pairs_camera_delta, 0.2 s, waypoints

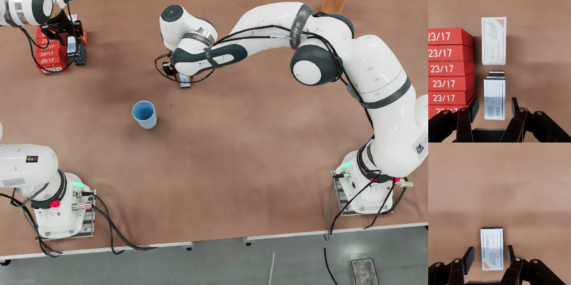R -119 -260 1326, 1 34 94, 99 -12 3, 58. L -547 -386 1289, 1 34 94, 99 -12 3, 59. Camera 1184, -1 -34 -94

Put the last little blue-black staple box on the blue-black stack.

R: position x=+23 y=-13 z=-35 rotation rx=-0.2 ry=+0.3 rz=-0.2 grip=-1 | L: position x=+23 y=+0 z=-19 rotation rx=-0.3 ry=-0.1 rz=-0.1 grip=-1
